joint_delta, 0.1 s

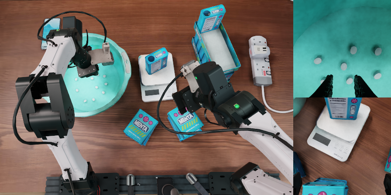R joints 33 71 55 -38 0 1, 279 -72 180, 49 32 -81, 53 -85 -1, 88. L joints 3 121 90 -57 10 79, 405 247 53, 5 -18 -98, -97 -26 0, 22. Camera 25 43 903, 30 1 -95, -1 -100 -2

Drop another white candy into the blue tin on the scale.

R500500500500500500501 L501507483525505500501
